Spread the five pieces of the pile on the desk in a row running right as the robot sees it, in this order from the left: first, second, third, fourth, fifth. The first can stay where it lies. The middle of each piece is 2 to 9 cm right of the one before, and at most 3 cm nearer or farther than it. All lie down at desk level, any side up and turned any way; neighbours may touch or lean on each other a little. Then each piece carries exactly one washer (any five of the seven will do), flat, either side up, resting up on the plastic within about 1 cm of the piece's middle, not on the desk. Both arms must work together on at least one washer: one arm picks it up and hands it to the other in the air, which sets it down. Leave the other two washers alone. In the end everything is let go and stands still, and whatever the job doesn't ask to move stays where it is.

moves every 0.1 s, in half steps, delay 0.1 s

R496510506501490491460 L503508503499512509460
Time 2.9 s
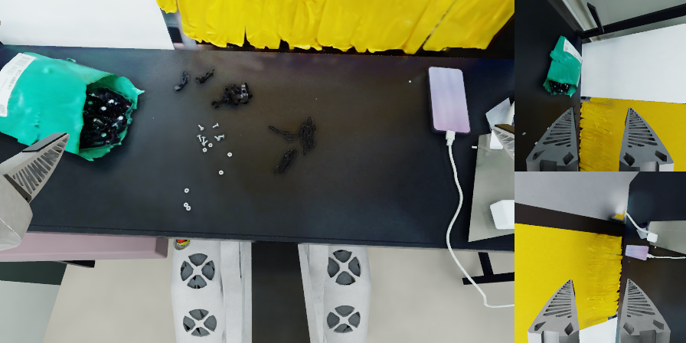C569 R566570304502534594505594466119e536577153 L436567301496536593500407536119e453578145

R491518510504478483460 L507516506501522517460
R487524516504470479469e625528487 L513522510501530523460e371486484
R486528517502468475494e634522492 L515524509502532525464e364478487
R487530516503468472500 L512528508498532527472
R483528516504468474500 L514530507498532527494
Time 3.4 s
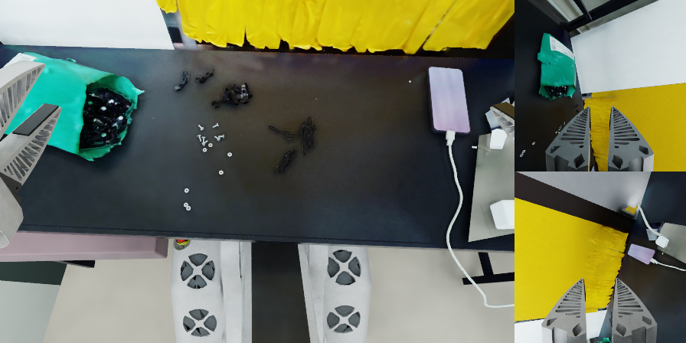C569 R565575307487532594528592472069e559581153 L438572303511536593524409533037e431574144

R485530515504468474500 L513524510500532526500
R486528517504468474500 L514524507500532526500e406468519
R487528516503466477500 L512522508502532525500e410466524
R487526516503466477500 L512526508500534526500
R489528516504468474500 L511528506500532524500
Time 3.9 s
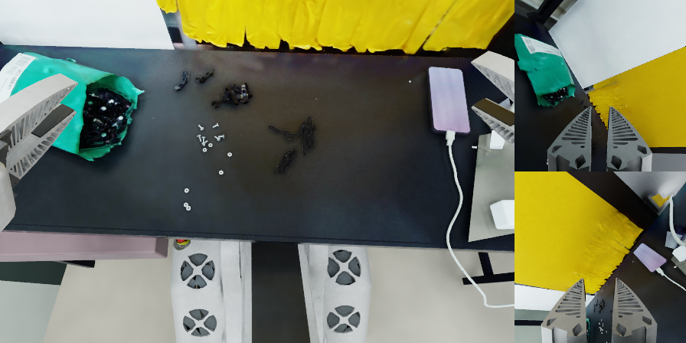C569 R561583310467534588552584487069e580582160 L441578305527539588551417521039e410568149

R487528516504468474500 L510522509502532525500
R492528517504468474500 L510522509502532525500
R495526518504470474500 L508524508500532526500
R495526518504470474500 L506522508500532526500
R490526517505468476500 L504522509500530526500
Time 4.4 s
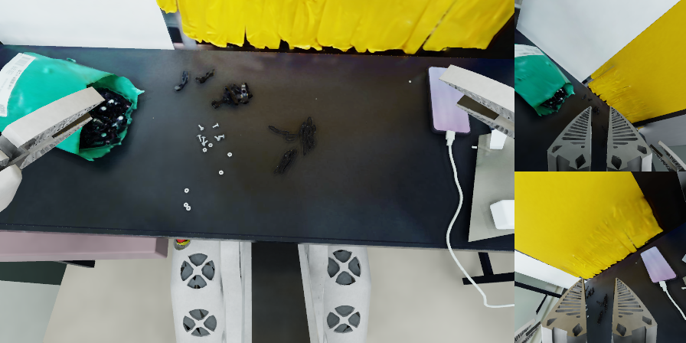C569 R559589314454539580569573504069e595580171 L444584306541545579569428506039e396562158

R487528516505468476500 L505520511502530525500
R490526517504468474500 L507522510502532525500
R492524517504468474500e562458558 L508522508500532526500
R495524518504468474500e562450554 L506520508500532526500
R495526518504470474500 L507520510502532525500
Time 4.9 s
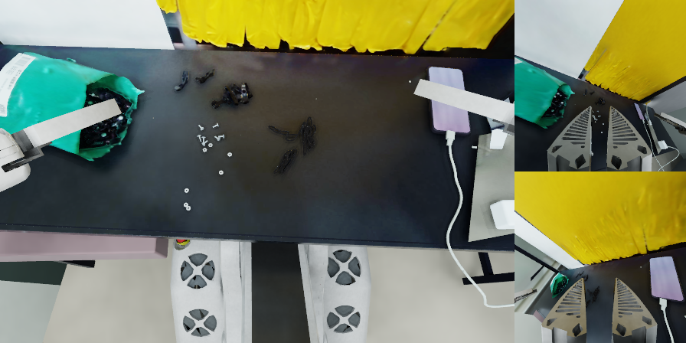C569 R555597317442547567578556528069e607573185 L447590307550554567581444485039e385553172

R495522519505470476500 L505520511502530525500e457422558
R496520521505470476500 L504518509502530525500e457406556
R500518524507470475500 L501524508501530528500
R500516524507470475500 L501522508500530526500
R500514524507470475500 L502514514502530525500
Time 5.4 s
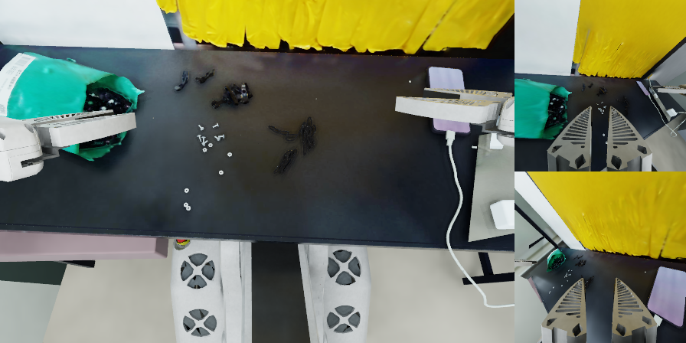C569 R552605319436558551577539551069e617562199 L449597308554565553584462461039e377537187

R502510530509470475500 L500514515504530524500e491424565
R501508532509470475500 L499508518505530526500
R500504535509472476500 L497508519505530526500
R498498536510472478500 L494500527507530525500e505474563
R495502533509470476500 L495492533508530525500e506506560
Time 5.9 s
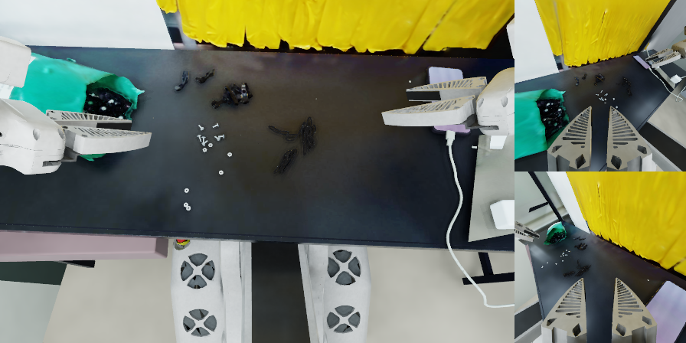C569 R551614322438571535566522572069e620554214 L451606307552577537576478439039e376521203

R493502534508470477500 L511490530508530523500
R489500535509470481500 L515488529509530520500
R488498533508474483500 L514488527508526518500
R491496524505482487500 L510488522506518513500
R491496519504486489500 L509490516504516509500
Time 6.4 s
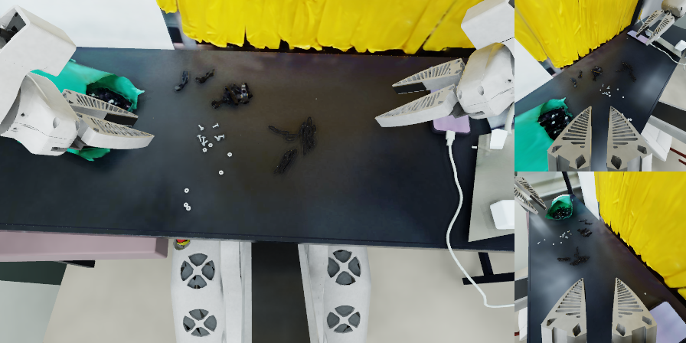C569 R550619326445580524549508587069e616552227 L451610310544586528562494422039e378523217

R493502514505486491500 L507498510502514510500
R492502512503488492500 L507498512502512510500
R496504511503488492500 L507498510503510507500
R496504511503490492500 L508498508503512507500
R497502508503494497500 L506498504502508504500
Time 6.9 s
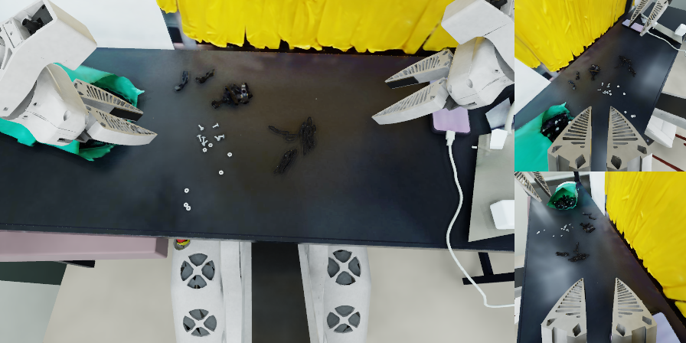C569 R549621329450584520540502592069e613551233 L452611312539589524553499415039e380522223

R496502506501494497500 L508496508502508504500
R498506505501490493500 L505502507501510508500
R496502506502494495500 L505498507502508506500
R496496506 L505492507
L503498501
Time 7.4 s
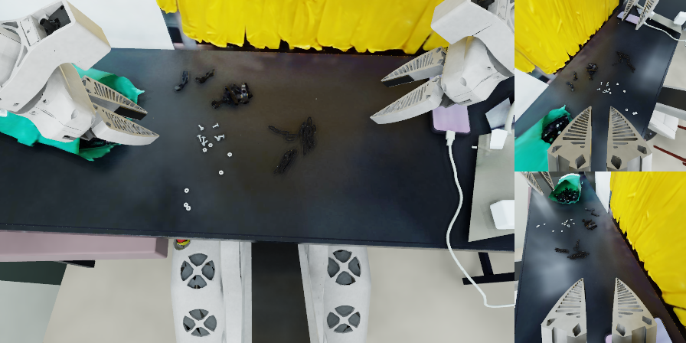C569 R548622329452586518535500594069e612551235 L453612312537590522548502412039e381522227

hold
hold
L511504510501498497517
L521508519503498497517
L538518534503494492510
L549524544504492489500
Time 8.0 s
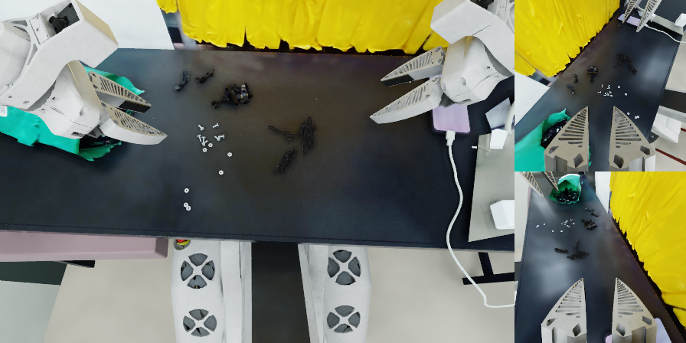C569 R548622330452586518535500594069e612551235 L457613316538589525549503413054e383525229

L542520532502494490500
L544520531501496493500
L551522541
L551524543501498497500e532518545
L551518548e535510546
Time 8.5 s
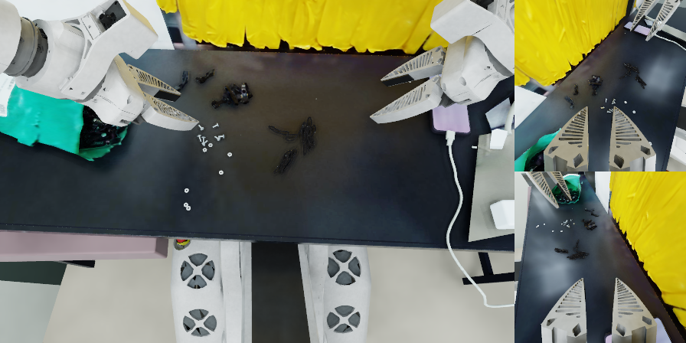C569 R548622330452586518535500594069e612551235 L468620325541587527552502415055e389532237

L553514551
L552512549
L548512545
L541512539
L533510531
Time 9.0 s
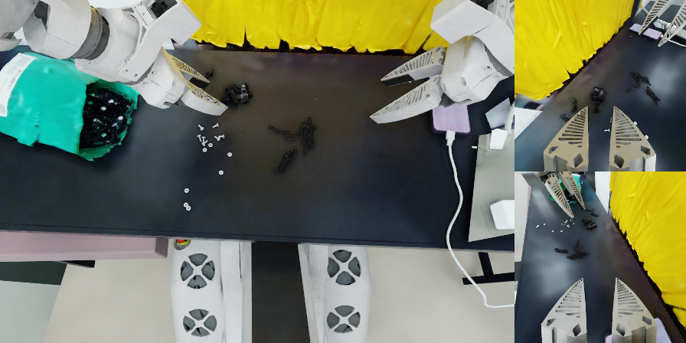C569 R548622330452586518535500594069e612551235 L479624335542587527553502415055e398535247

L526506526
L519504520
L514504518
L512506517
L510504513e509488511
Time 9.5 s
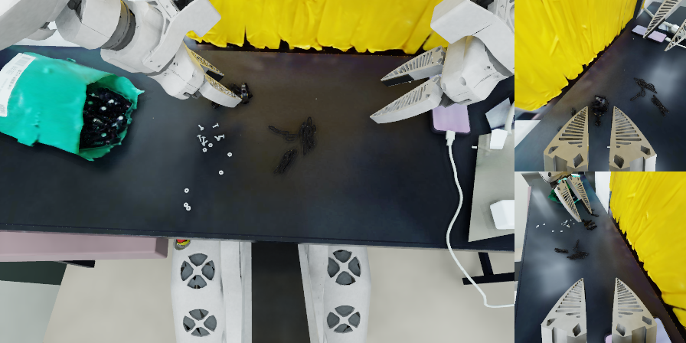C569 R548622330452586518535500594069e612551235 L483626339542587528553502415055e403536251

L509502511e507488510
L506498515
L507500510
L508504508
L504504509
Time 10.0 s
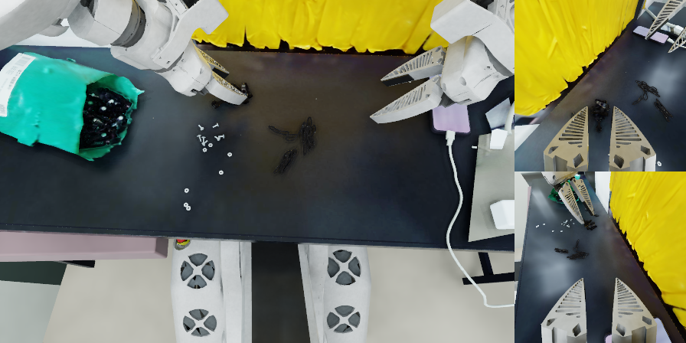C569 R548622330452586518535500594069e612551235 L486627341542586528552502415055e405535253

L503502507
L500500504
hold
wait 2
L497504503
L496508502
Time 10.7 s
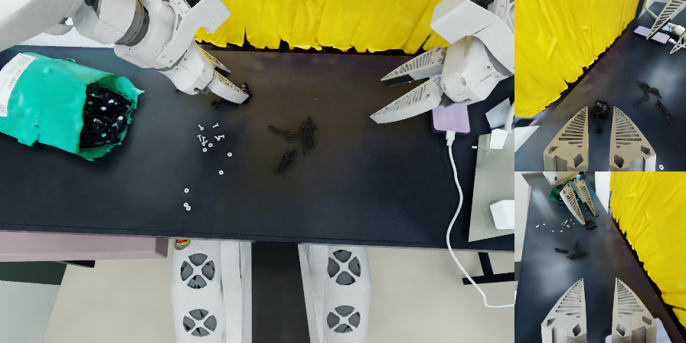C569 R548622330452586518535500594069e612551235 L486627342542586528553502415055e406535254

L497510499
L499514498
L497516497
L497516499500502500500
L499510498
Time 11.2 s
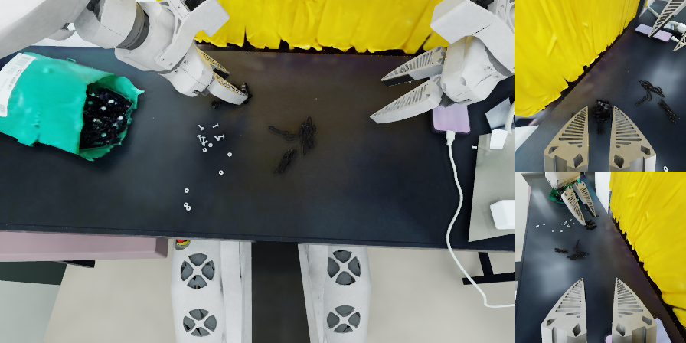C569 R548622330452586518535500594069e612551235 L485629343542586528552503415055e406535253

L500508496
L500510496
L500510496
L498508496
L501508497
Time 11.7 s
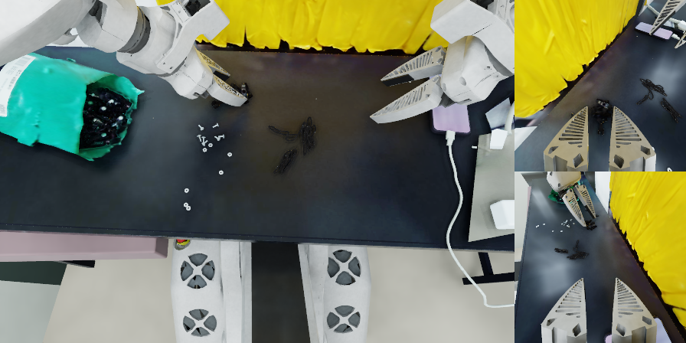C569 R548622330452586518535500594069e612551235 L485630343542586528552503415055e406536253

L501508497
L501506497
L501504497
L501504497
L500504496
L500504496
hold
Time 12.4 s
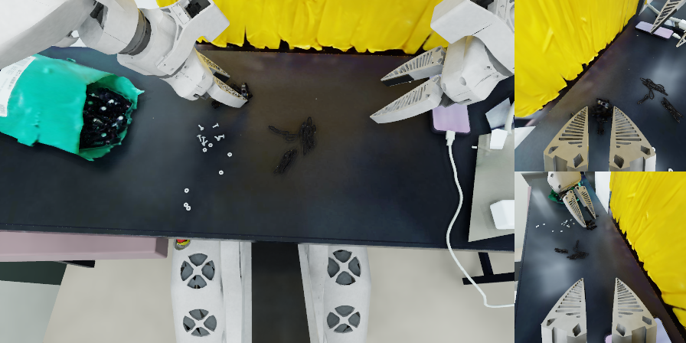C569 R548622330452586518535500594069e612551235 L485631342542586528552502415055e406536253

hold
hold
L500500500500500500495
L500500500500500500495
L500500500500500500494
L500500500500500500494
